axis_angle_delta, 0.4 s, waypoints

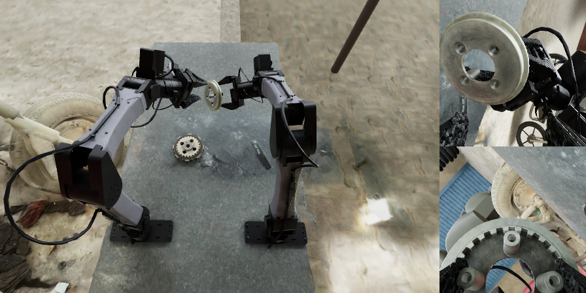R 443 -19 162, 10 93 -36, -75 -17 -64, 67. L 398 31 241, 43 -72 -54, 31 -45 84, 59. Camera -129 -41 842, 47 1 -88, 1 -100 0

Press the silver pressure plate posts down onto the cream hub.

right position: -1.4 0.2 2.1; rotation: 0.91 0.15 0.39 3.5; gripper: 5.2
left position: 0.6 -0.5 0.4; rotation: -0.01 -0.90 0.44 1.8; gripper: 5.8
